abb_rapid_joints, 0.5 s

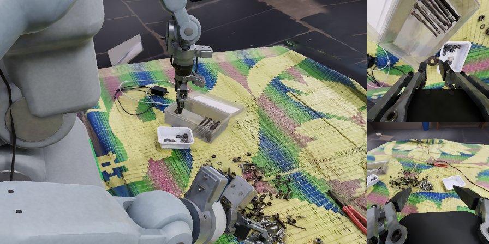R joints -121 49 42 115 33 -2 -7, 295 -318 234, 77 24 -59, 29 -96 -2, 101. L joints -26 -58 123 -84 -136 26 -16, 381 274 106, -8 3 -100, -26 -96 -1, 26. Camera -22 -692 809, 32 74 -59, 92 -40 0
T_ROB_R: MoveAbsJ [-121.4,48.8,42.2,115.0,32.5,-2.4,-7.5], vmax, fine, tool0;
T_ROB_R: g_MoveTo 101.4;
T_ROB_L: MoveAbsJ [-25.9,-57.9,123.0,-84.2,-136.1,25.9,-16.1], vmax, fine, tool0;
T_ROB_L: g_MoveTo 26.1;

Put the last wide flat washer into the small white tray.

T_ROB_L: MoveAbsJ [-24.3,-60.5,122.3,-88.4,-141.7,20.6,-21.2], vmax, fine, tool0;
T_ROB_L: g_MoveTo 19.6;
